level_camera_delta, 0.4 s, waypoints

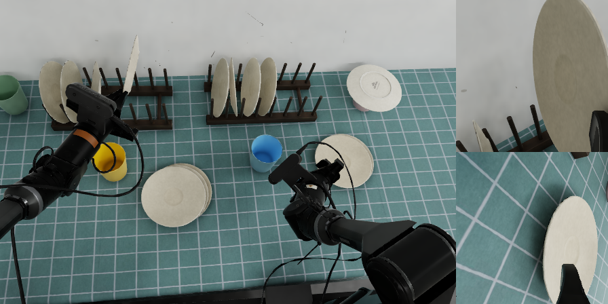R 283 803 337, 38 61 69, 54 -76 38, 43. L -163 679 436, 35 26 90, 89 18 -41, 3. Camera 910, 8 90 42, 100 -9 0

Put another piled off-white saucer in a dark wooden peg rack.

R522512479491494485501 L490493520491489483497
